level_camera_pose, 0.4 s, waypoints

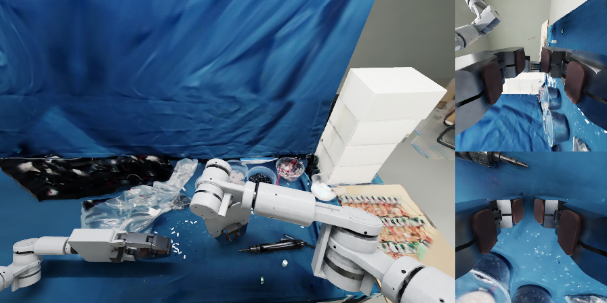R 38 852 380, 11 99 5, -93 12 -34, 29. L -176 715 288, 100 1 0, -1 100 0, 36. Base. Camera 864, 2 70 72, 100 -2 0
R509713345511599505407512466029 L456679322600501500499600500036 B500500500

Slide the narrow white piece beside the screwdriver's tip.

R506713343511599504407512466029
